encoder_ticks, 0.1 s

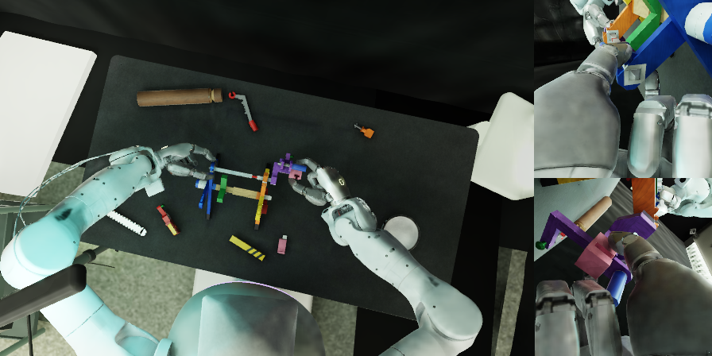R joints 74 -51 -15 96 -52 -28 8, 451 -49 116, 5 89 -46, -98 13 15, 23, tips -48 -81 197, -45 -111 198, -27 -79 96, -7 -82 91, 12 -87 82. L joints 112 -49 -62 85 -13 15 20, 421 174 133, -36 -87 -35, 70 0 -71, 27, tips -50 77 194, -50 115 195, -26 78 96, -7 82 92, 11 86 82. Camera 381 10 1287, 4 1 -100, 16 -99 0
2891,1466,1874,3136,1460,1725,2134,23,-48,-81,197,-45,-111,198,-27,-79,96,-7,-82,91,12,-87,82,3319,1490,1347,3017,1896,2221,2278,27,-50,77,194,-50,115,195,-26,78,96,-7,82,92,11,86,82

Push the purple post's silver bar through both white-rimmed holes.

2892,1472,1874,3137,1457,1721,2128,0,-48,-80,197,-45,-111,198,-27,-79,96,-7,-82,91,12,-87,82,3319,1490,1347,3017,1896,2221,2278,0,-51,76,194,-50,115,195,-26,78,97,-7,82,92,11,86,82
